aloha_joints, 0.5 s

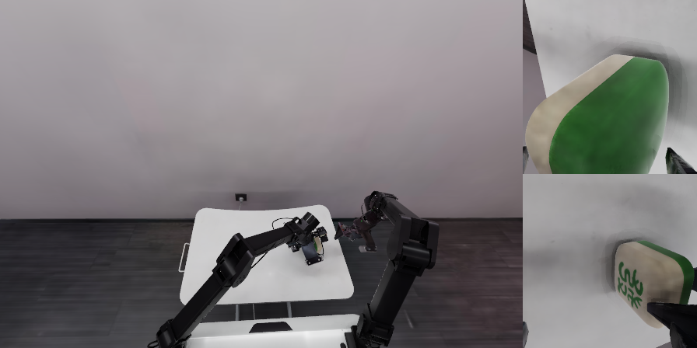R joints -18 114 83 -70 -26 149, 330 -334 136, -7 47 -88, -15 87 48, 87. L joints -54 146 120 -30 5 118, 344 -211 83, 20 -50 -84, -5 85 -52, 88. Camera -73 46 953, 70 -4 -72, -5 -100 1
[-0.946, 2.540, 2.094, -0.531, 0.091, 2.066, 1.00, -0.314, 1.989, 1.445, -1.230, -0.449, 2.604, 0.99]

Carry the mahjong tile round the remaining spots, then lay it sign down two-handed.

[-0.946, 2.558, 2.108, -0.526, 0.085, 2.058, 0.74, -0.314, 1.989, 1.445, -1.232, -0.449, 2.602, 1.00]
